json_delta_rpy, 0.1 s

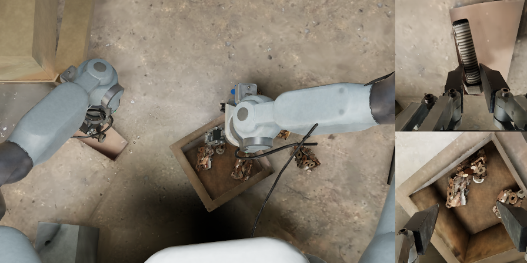R 357 -67 137, 4 19 -98, -11 -98 -19, 65. L 429 257 73, -16 19 -97, 68 -69 -25, 19. Camera 107 20 1450, 21 -2 -98, -10 -99 0

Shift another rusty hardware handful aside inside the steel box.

{"right": {"position": {"x": -3.8, "y": 4.8, "z": -4.9}, "rotation": {"roll": 0.5, "pitch": -0.3, "yaw": -1.7}, "grip": 0.65}, "left": {"position": {"x": -0.2, "y": -0.7, "z": -5.6}, "grip": 0.00}}
